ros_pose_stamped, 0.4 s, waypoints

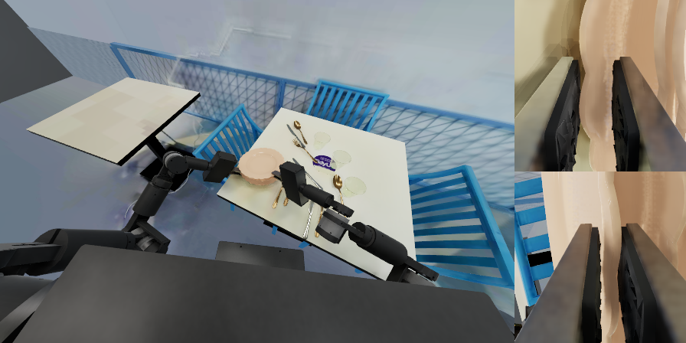R 511 -37 76, 65 57 -50, -38 -32 -87, 5. L 542 130 21, 32 -70 -64, 27 -58 77, 11. Base. Head 6 54. Camera 152 8 609, 56 6 -82, 10 -99 0
right_pose: {position: {x: 0.5110, y: -0.0369, z: 0.0758}, orientation: {x: -0.786, y: 0.362, z: -0.203, w: 0.458}}
right_gripper: {position: 0.0054}
left_pose: {position: {x: 0.5424, y: 0.1302, z: 0.0208}, orientation: {x: 0.884, y: 0.195, z: 0.092, w: 0.416}}
left_gripper: {position: 0.0107}
base: {forward: 0.0000, left: 0.0000, turn_left: 0.000}
head: {pan: 0.100, tilt: 0.950}

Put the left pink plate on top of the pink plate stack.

right_pose: {position: {x: 0.5123, y: -0.0369, z: 0.0722}, orientation: {x: -0.797, y: 0.367, z: -0.196, w: 0.439}}
right_gripper: {position: 0.0000}
left_pose: {position: {x: 0.5424, y: 0.1303, z: 0.0206}, orientation: {x: 0.884, y: 0.194, z: 0.092, w: 0.416}}
left_gripper: {position: 0.0000}
head: {pan: 0.100, tilt: 0.947}
